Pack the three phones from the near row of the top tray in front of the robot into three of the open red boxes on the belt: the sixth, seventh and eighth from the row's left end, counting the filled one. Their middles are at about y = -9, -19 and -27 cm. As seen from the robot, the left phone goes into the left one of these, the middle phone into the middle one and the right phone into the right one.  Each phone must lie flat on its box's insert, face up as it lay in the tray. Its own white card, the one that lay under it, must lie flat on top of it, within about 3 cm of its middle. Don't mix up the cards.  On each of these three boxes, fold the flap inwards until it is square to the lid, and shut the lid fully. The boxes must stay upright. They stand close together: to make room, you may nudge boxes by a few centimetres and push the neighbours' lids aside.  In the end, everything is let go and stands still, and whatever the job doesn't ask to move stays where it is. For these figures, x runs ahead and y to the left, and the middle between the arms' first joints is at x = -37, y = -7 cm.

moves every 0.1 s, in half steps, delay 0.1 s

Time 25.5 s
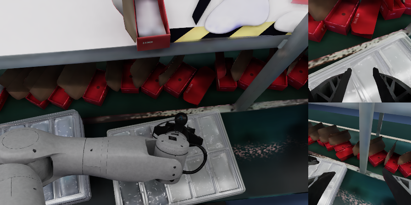C567 R604632296461559570588503547082e600634189 L523695310519581555597494476042e433627270

L455494386464464502513e491534464
L450496382462460502507
L451496378462462504500
L444490389465464507500e501404569
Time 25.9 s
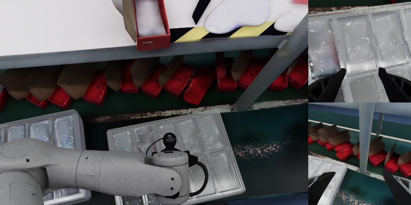C567 R604632296461559570588503547082e600634189 L513695284504595532600493507057e432629267

L449496417476474506500
L458512428482480505500
L471534442489486503500
L482542460
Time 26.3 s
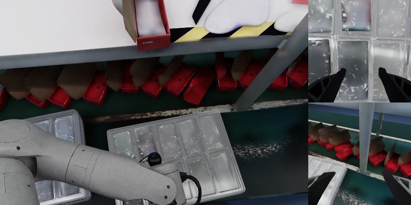C567 R604632296461559570588503547082e600634189 L504697266496599515596500527057e430620273

L491528481e502490507
L495510495e506484514
L501498511
L501498504
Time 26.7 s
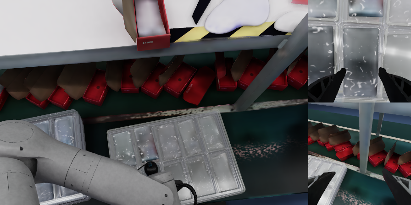C567 R604632296461559570588503547082e600634189 L502701262496599513596500528057e430620273

hold
L501498504
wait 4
L501506504500504500500
L502510507498508499500
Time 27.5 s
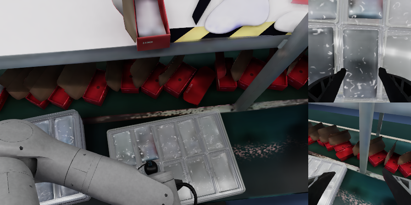C567 R604632296461559570588503547082e600634189 L502701263496599514596500527057e430620273

L498522506e508482515
L495530503e514482518
L495524505
L498518501
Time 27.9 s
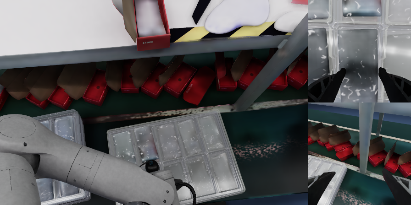C567 R604632296461559570588503547082e600634189 L502705263497599513597500524057e432618275

L498510499500500500460
L501502498500500500460e512478518
L499500498500500500460e514478518
L498500499502502501460
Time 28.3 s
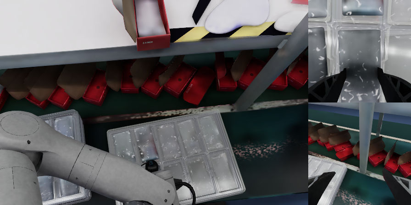C567 R604632296461559570588503547082e600634189 L502707264497599513597500525050e433616277

L496502499500500500460
hold
hold
L499476502
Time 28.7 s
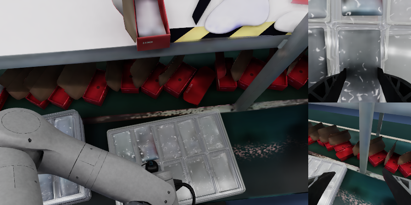C567 R604632296461559570588503547082e600634189 L502707264497599514597499524050e433615278

L500452506
L509436521502502499490
L509432527504506499490e507438527
L522448562513518497490e515430529
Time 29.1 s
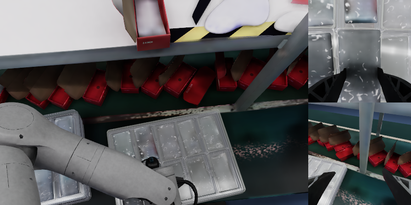C567 R604632296461559570588503547082e600634189 L502697265497599513597500523050e433610279

L532464600524530496490
L535480620528536496490
L538486629528540496490
L537492633528540496490
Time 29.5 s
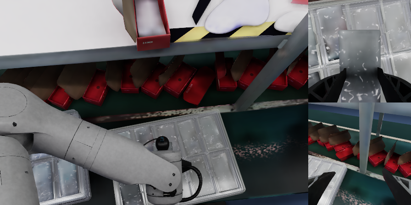C567 R604632296461559570588503547082e600634189 L511691287507595529600495495050e435598284

L539494634530540496490
L535498633530540496490
L538500631528540496490e498504499
L533506632528538496490e499516498
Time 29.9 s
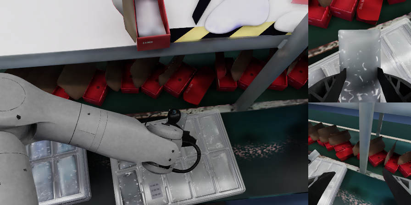C567 R604632296461559570588503547082e600634189 L519690311520588543594494467050e437594285

L534510628526536495490
L522510598521528498490
L517506571515520500490e510512503
L507504533506512500490e502512499
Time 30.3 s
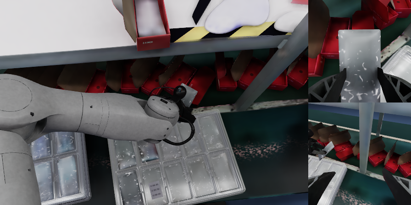C567 R604632296461559570588503547082e600634189 L525691333534579551583499444050e438595285

L501502511
hold
hold
hold
